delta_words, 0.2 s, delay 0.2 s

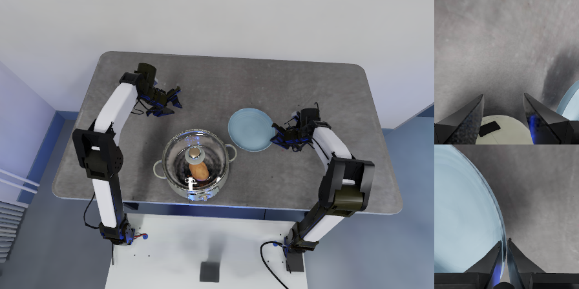R 241 833 402, -49 83 26, 74 56 -38, 4. L -146 765 502, 51 84 16, 79 -54 29, 38. Camera 902, 2 91 42, 100 -2 0

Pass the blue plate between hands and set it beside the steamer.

R left 30 up 13 away 38 tipnear 1 close 4 L right 0 close 1
